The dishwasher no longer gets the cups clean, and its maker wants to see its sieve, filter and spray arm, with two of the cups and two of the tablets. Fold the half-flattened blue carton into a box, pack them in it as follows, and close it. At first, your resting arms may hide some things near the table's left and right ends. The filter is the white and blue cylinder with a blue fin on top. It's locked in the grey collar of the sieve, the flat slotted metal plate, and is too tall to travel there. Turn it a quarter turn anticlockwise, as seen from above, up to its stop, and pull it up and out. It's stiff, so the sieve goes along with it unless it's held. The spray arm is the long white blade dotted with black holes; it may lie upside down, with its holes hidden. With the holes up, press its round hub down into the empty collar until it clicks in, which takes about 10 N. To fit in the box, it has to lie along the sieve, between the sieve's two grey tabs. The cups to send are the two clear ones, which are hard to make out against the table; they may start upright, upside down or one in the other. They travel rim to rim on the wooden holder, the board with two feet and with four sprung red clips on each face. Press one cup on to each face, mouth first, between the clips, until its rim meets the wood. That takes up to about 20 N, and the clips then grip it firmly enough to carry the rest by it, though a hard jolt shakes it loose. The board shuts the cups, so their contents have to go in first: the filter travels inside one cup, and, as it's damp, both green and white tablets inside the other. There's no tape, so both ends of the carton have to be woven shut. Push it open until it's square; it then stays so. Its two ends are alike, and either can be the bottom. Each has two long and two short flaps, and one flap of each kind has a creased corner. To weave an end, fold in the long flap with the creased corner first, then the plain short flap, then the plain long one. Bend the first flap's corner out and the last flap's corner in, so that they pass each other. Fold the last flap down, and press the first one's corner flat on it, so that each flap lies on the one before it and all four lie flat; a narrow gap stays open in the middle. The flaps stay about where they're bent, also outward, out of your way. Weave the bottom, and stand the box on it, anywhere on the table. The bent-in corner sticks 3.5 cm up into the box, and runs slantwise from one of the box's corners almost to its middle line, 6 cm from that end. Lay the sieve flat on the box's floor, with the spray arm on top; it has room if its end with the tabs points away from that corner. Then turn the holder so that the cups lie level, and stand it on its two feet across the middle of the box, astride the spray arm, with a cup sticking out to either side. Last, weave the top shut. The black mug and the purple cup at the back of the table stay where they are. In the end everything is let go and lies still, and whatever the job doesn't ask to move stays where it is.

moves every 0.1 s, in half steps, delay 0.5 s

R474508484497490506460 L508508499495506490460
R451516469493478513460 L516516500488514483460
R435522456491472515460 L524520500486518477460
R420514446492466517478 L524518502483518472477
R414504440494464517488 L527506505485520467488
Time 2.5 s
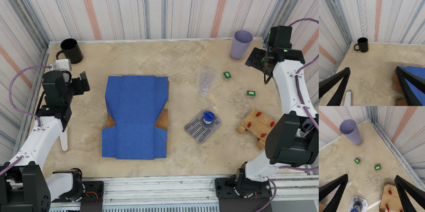C561 R597684395522581554586509450081 L416684387491539592599498511082

R418502440494464517500 L525496510489518467500
R416508438492464519500 L527496507489520465500
R415512434490464519500 L531498505486522463500
R417514434490464519500 L531498505486520463500
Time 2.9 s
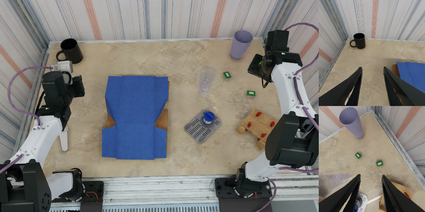C561 R589689391511585551591512459031 L418690386501548588599490505032

R415512432490462519500 L531496505486522463500
R415512432490462521500 L532496503486522463500
R417510434490464519500 L528494501487520465500
R417512432490464519500 L528494501487520465500
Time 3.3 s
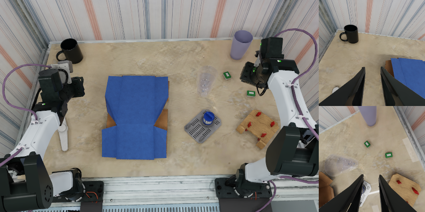C561 R579691384498587549594518472030 L421692387513552584597477499031

R417512430490462519500 L526494503484520463500
R423510433490466519500 L524496504487518465500
R423510431490466519500 L524496502485518465500
R421510429490464519500 L524496500485518465500
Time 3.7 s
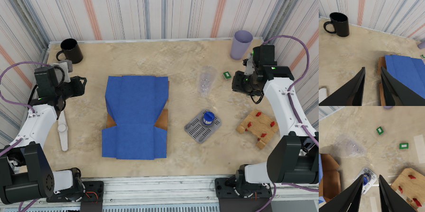C561 R568695377483589543596525487030 L424694387529556578592462493031

R425510431490466519500 L522494502487518467500
R425510431490466519500 L522496502485518465500
R423510431490464521500 L522498500482518464500
R427508435492466521500 L520496500485518465500
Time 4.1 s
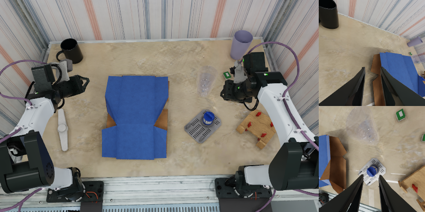C561 R555698368469589534595532503030 L427697388544556570584447490031

R425506435492466521500 L520496498484518463500
R421504437494466523500 L522496496482518462500
R424502445496468522500 L522494496485518465500
R424502445496468524500 L522494496482518464500
